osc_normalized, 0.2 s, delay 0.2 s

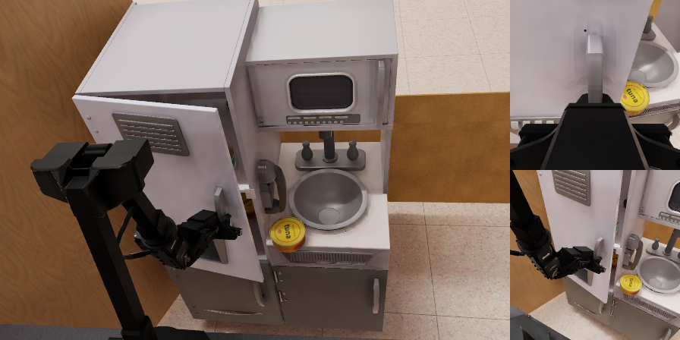R 281 -20 239, 80 -16 -57, -20 -98 0, 11. Camera -201 -250 891, 67 21 -72, 14 -98 -15

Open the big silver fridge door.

[-0.101, 0.054, 0.003, 0.000, -0.001, -0.137, 1.00]
